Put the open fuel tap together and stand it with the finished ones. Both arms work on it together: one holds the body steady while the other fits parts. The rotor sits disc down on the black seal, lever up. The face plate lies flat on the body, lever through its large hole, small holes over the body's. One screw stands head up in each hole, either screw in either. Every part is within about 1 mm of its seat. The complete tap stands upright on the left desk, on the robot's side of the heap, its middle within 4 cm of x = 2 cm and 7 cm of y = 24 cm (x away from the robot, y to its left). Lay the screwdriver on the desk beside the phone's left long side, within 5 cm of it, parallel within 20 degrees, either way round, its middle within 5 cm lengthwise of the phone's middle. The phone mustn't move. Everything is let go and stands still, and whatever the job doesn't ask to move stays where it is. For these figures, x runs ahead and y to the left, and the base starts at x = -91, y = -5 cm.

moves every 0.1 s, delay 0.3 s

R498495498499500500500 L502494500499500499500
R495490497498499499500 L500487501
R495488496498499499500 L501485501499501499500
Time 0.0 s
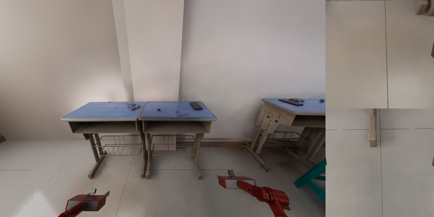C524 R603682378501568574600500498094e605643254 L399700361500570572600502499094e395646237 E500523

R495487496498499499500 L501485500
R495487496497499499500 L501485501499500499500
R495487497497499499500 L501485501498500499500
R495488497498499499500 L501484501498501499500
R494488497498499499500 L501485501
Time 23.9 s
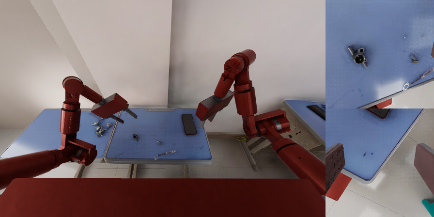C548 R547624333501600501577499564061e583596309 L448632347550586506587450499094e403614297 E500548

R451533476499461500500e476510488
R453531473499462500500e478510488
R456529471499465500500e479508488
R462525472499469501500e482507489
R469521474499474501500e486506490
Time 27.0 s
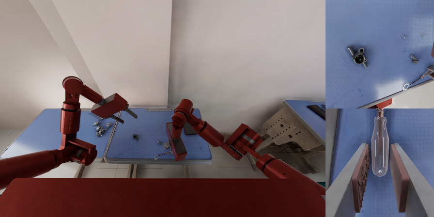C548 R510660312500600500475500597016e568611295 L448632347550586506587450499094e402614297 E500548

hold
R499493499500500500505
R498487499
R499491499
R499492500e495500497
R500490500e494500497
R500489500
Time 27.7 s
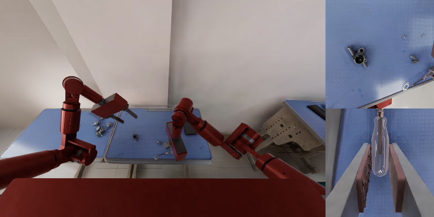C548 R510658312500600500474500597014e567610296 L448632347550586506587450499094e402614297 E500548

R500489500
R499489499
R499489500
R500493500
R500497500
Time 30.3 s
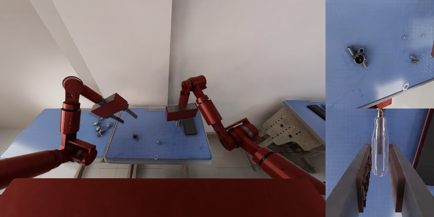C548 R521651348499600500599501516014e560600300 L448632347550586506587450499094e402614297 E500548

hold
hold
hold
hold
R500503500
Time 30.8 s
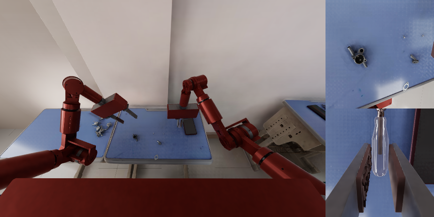C548 R522651350499600500600501504014e560599300 L448632347550586506587450499094e402614297 E500548

R501506500
R502507500
R501505500
R500504500
R500505501
R501505501
R501504500
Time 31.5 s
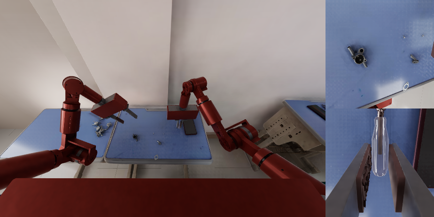C548 R522654350499600500600501504014e560601299 L448632347550586506587450499094e402614297 E500548

R500504500
R500504501
R500503501
R500503500
R500503500
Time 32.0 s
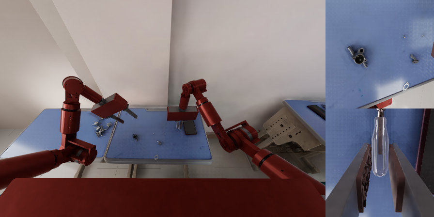C548 R522657350499600500600501504014e560601299 L448632347550586506587450499094e402614297 E500548

R500504500e505499503
R500504500e505499503
R501504500
R501503501
R501503501
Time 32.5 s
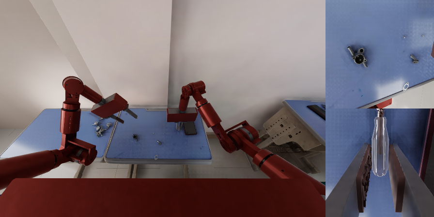C548 R522660349499600499600501505014e561602299 L448632347550586506587450499094e402614297 E500548

R500502501
hold
hold
hold
R500499500500500500514
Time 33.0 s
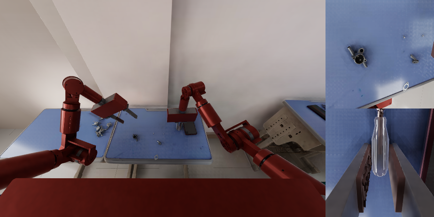C548 R522660350499600500600501504014e561602299 L448632347550586506587450499094e402614297 E500548

R500499500500499500513
R500500500500500500505
hold
hold
hold
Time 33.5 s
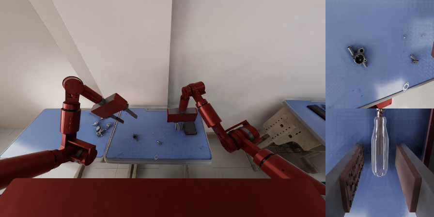C548 R522660350499600500600501505027e561602299 L448632347550586506587450499094e402614297 E500548

R498493499
R497488499
R497489499
R498490500
R499489500
R500488500500500500494
R500488500500500500494
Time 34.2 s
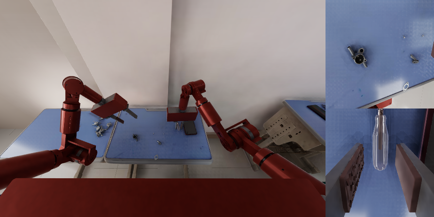C548 R522657350499600500600501504027e561601300 L448632347550586506587450499094e402614297 E500548

R500488500500500500488
R500488500500500500490
R499493500500500500495
R499497500
hold
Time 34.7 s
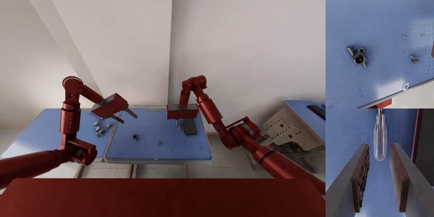C548 R522651350500600500600501505015e561599301 L448632347550586506587450499094e402614297 E500548

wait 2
R497502496498499503500e501501500
R487506485492498511500e505507497
R476509472486497521500e508514493
R468506464482497530500e513521489
R466496464481498538500e516526485
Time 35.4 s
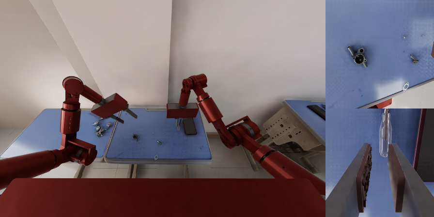C548 R519651347492600495599508506014e562600300 L448632347550586506587450499094e402614297 E500548

R471483472483501543500e518528482
R482473483486505544500e520529479
R496466495491509543500e521527478
R510465506495512539500e520525477
R520470512497513532500e517519480
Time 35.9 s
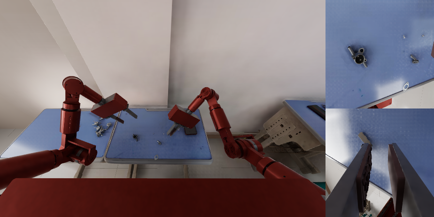C548 R503646332431565469570572496014e569612293 L448632347550586506587450499094e402614297 E500548

R522478513499511524500e513513485
R516487509500507514500e508508491
R507495504500503505500e503503496
R502499501
hold
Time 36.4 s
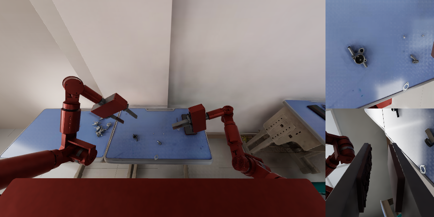C548 R510633336404522482525596485014e576621284 L448632347550586506587450499094e403614297 E500548

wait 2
B501496500
B501492500
B501489500
B501487500
B501490500
B501494500
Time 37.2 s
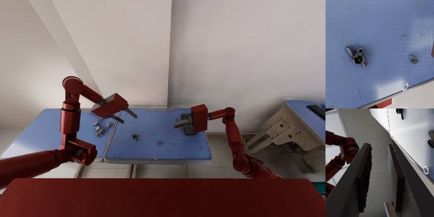C548 R512632337403519483522596484014e577622284 L448632347550586506587450499094e403614297 E500548

hold
hold
hold
L504499499500501500500e501498501
L515501497500505502500e505496503
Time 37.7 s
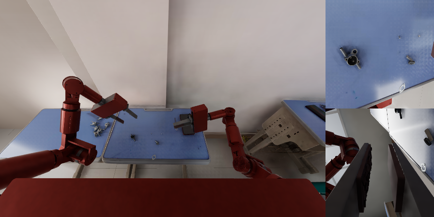C547 R517630335404519482522596484014e583620283 L453630345550586507587450500094e409611295 E500548

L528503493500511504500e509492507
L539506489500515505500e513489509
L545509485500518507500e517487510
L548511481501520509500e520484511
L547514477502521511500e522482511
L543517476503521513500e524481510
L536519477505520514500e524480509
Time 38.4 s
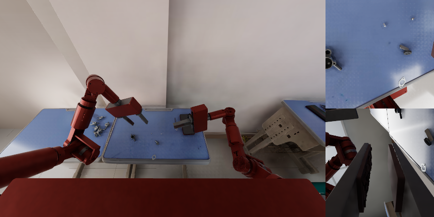C547 R517630335404519482522596484014e583620283 L470634340541591496589459479094e415607299 E500548

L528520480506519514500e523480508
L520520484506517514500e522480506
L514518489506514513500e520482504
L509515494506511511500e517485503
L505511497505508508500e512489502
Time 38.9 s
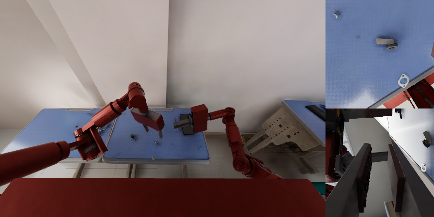C547 R517630335404519482522596484014e583620283 L489644329515599492582483445094e426597304 E500548

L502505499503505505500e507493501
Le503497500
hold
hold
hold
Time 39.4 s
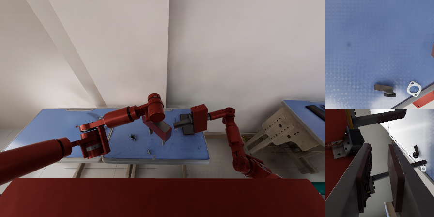C547 R517630335404519482522596484014e583620283 L493650327499600499573500432094e433592305 E500548

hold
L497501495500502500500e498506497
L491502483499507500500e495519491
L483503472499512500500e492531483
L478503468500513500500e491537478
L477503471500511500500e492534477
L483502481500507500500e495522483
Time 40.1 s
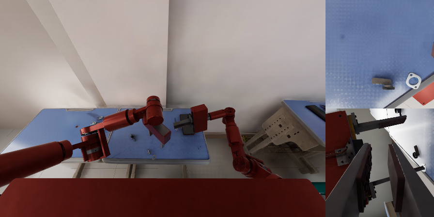C547 R517630335404519482522596484014e583620283 L490650320499600499565500424094e432597302 E500548

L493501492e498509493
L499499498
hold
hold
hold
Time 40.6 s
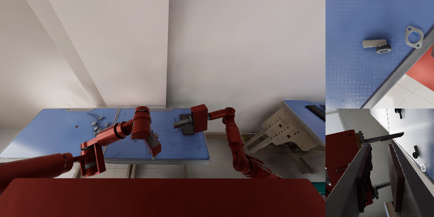C547 R517630335404519482522596484014e583620283 L483651312499600499556500417094e429608294 E500548

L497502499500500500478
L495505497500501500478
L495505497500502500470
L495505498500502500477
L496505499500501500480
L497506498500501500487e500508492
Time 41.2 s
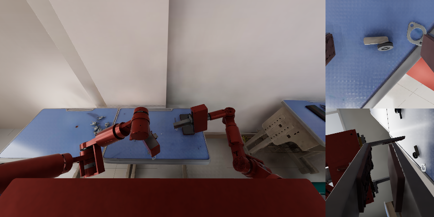C547 R517630335404519482522596484014e583620283 L481652311499600499556500417061e428610294 E500548

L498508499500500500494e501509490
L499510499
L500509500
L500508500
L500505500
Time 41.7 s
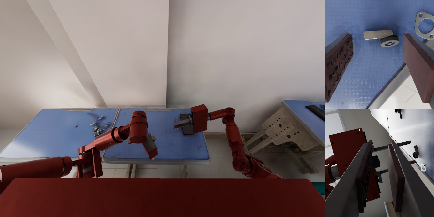C547 R517630335404519482522596484014e583620283 L480656311499600499555500416042e427613291 E500548

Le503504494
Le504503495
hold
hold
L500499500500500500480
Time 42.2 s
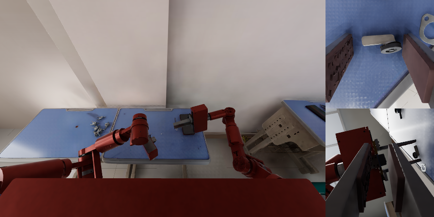C547 R517630335404519482522596484014e583620283 L480659311499600500555500416042e426614290 E500548

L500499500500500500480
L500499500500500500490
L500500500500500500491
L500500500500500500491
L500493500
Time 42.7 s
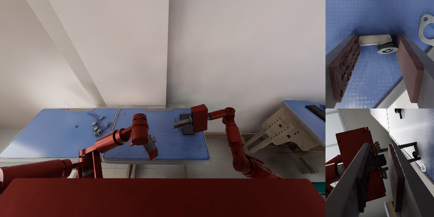C547 R517630335404519482522596484014e583620283 L480659311499600500555500416031e427614289 E500548

L502487500
L502490500
L501491500
L500490500
L500489501
L500488500
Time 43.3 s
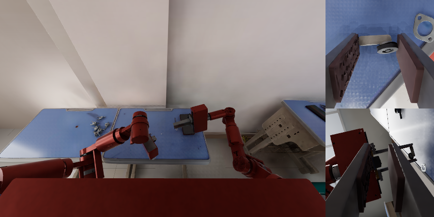C547 R517630335404519482522596484014e583620283 L480655311499600499554500416031e428613290 E500548

L500493500
L500498500
hold
hold
L501500500499501500490e500499500
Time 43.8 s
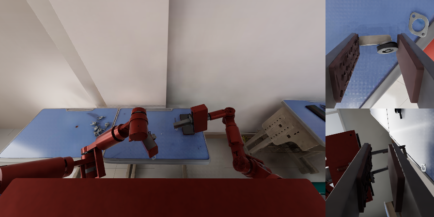C547 R517630335404519482522596484014e583620283 L480651311499600499554500416031e430612291 E500548

L502500501498503499490e500499501
L503500502498505498490e499498501
L505501503496507497490e498498502
L506501503495509495490e498497503
L508501504494511494490e498497503
L510500505493512493490e499496504
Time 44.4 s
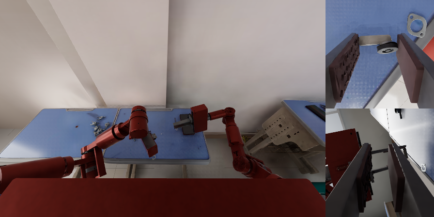C547 R517630335404519482522596484014e583620283 L481651311501600495548496413031e430611292 E500548

L511499506493513491490e499495504
L513498506494514489490e497496504
L515497507494515487490e498495505
L516495508494515485490e498495505
L517493509495514483490e498495505
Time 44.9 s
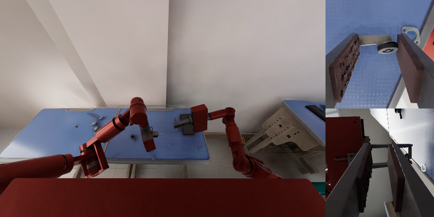C547 R517630335404519482522596484014e583620283 L486652314512598484527481406031e429610293 E500548

L518491510497514482490e498495504
L519488511498513481490e498494504
L519486512499512480490e498495504
L518485513501511480490e498495504
L518484514502509480490e498496503
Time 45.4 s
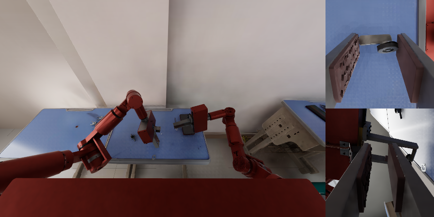C547 R517630335404519482522596484014e583620283 L495649319533589470493470405031e428607296 E500548

L517483514503507480490e498496503
L515482515504506481490e498496503
L513483514504505483490e499495503
L511484514504504485490e500495503
L509485512504503487490e500496502
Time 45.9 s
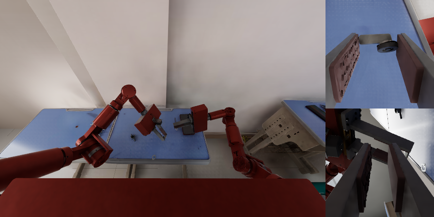C547 R517630335404519482522596484014e583620283 L504641325558573465466482408031e427605298 E500548

L508487510503502489490e500497501
L506491508502501492490e500498501
L503495505501500495490e499499500
L501497501e499500500
hold
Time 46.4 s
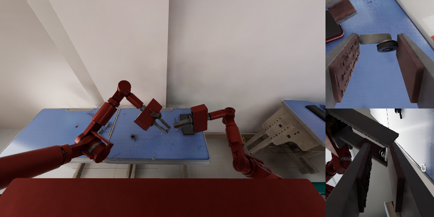C547 R517630335404519482522596484014e583620283 L509634332572560465458498409031e426603299 E500548

hold
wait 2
R498499498499501500500
R496500496
R496501496500501501500
R496500497500502501500
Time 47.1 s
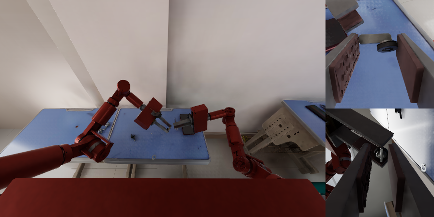C547 R517630335403519482522596484014e583620283 L510633333574558466458499409031e426603299 E500548

R498500498
R498500498
R497500498
R497500497499501501500
R497500497
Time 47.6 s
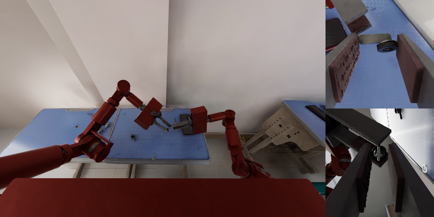C547 R515631334403519485521596483014e581622280 L510633333574558466458499409031e426603299 E500548

R497500498
R497500499e504502497
R497501499e505503497
R496502498
R496502499
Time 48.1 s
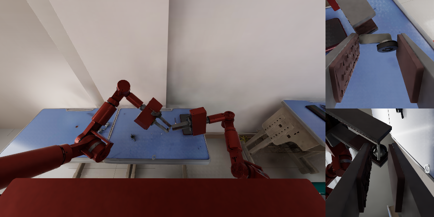C547 R513630333403517485519597483014e580623278 L510633333574558466458499409031e426603299 E500548

R496501499
R498500499
hold
hold
hold
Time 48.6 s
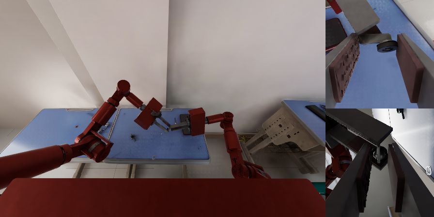C547 R512631332403517486520596482014e581624277 L510633333574558466458499409031e426603299 E500548

hold
R498500499
R496500499
R497500499
R497500499
R497500499500501500500
R498500500
hold
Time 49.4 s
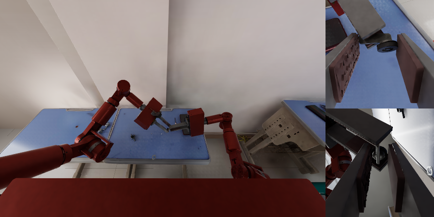C547 R511632332403517486520596482014e580624277 L510633333574558466458499409031e426603299 E500548

hold
hold
hold
R500499500500500500487
R500499500500500500487
hold
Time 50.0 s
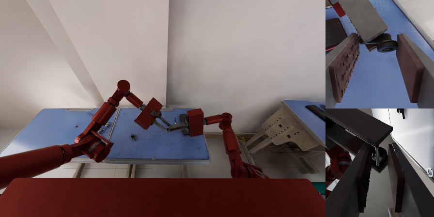C547 R510632332402517487520596482014e580624276 L510633333574558466458499409031e426603299 E500548

hold
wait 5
L500500500500500500514
L500500500500500500512
L500499501500500501505
hold
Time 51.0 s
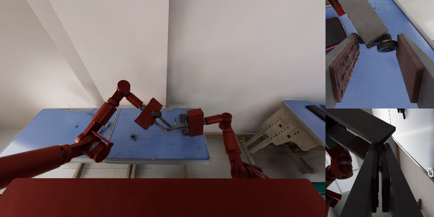C547 R510632332402517486519596482002e580624276 L510633332574558465458499409034e426603299 E500548

hold
hold
L496497502
L491493504
L490492504
L491492504e480494509
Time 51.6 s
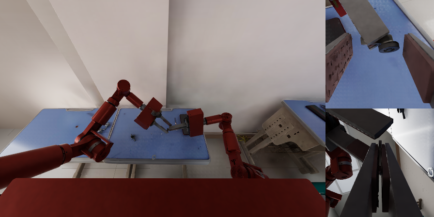C548 R510632332402517486520596482002e580624276 L510633333574558466458500409043e425602300 E500548

L491492505500500500493e477493511
L490493505500500500493
L495496503
L499498501
hold
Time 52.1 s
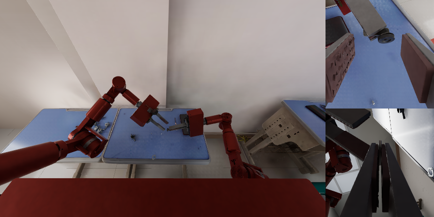C548 R510632332402517486520596482002e580624276 L505629335574558466458500409037e420601303 E500548

hold
L498501500502501500500e499500500
L495504499505503501500e499500500
L492509498508507503500e498499501
L488513497512511504500e498498502
L483516497516514505500e496499501
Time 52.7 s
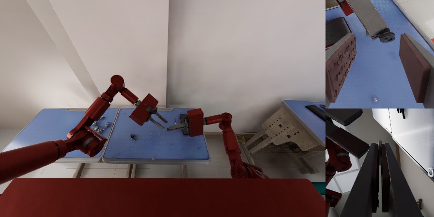C548 R510632332402517486520596482002e580624276 L504629335573559466456502410037e419600303 E500548

L479519497518517506500e495500501
L476520497519520506500e495499501
L473520498520522507500e494499501
L470520499520524508500e494499501
L468519500520527508500e494499502
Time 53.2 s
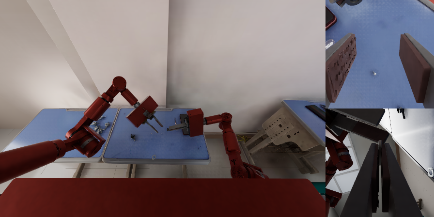C548 R510632332402517486520596482002e580624276 L494638334557575467432522430037e417600304 E500548

L467517501519528509500e494499501
L466515503517528509500e494499501
L466513504516528509500e494499501
L467510505514528510500e494499501
L469507505512527510500e495498502
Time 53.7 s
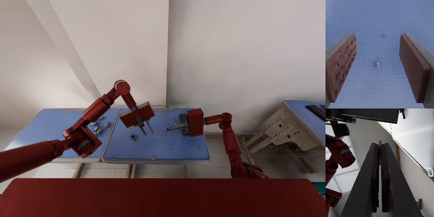C548 R510632332402517486520596482002e580624276 L478647334530592476405526482037e414600305 E500548

L472505505510525509500e495499501
L475503505508522508500e496499501
L479501505506518508500e497499501
L483500504505515507500e497499501
L488500503504511504500e497499500
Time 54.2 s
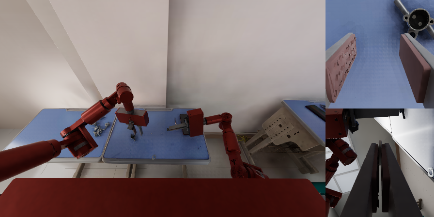C548 R510632332402517486520596482002e580624276 L464651335507599487405511529037e411599305 E500548

L493500502502506502500e498500500
L497499501e500499500
hold
hold
hold
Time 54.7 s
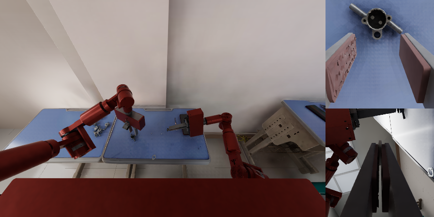C548 R510632332402517486520596482002e580624276 L457652337497600493413501549037e410599305 E500548

hold
L501502500500500500486
L501504499500500501486
L501504499500500501494
L502503499
L501503500
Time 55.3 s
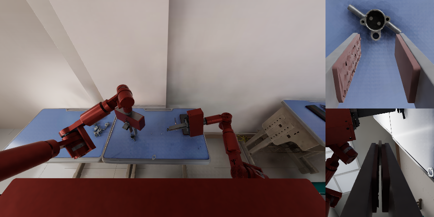C548 R510632332402517486520596482002e580624276 L457652337496600493413500549026e410600305 E500548

L501503500500500500491
L501503500500500500491
L500504500
L500504500
L501502499
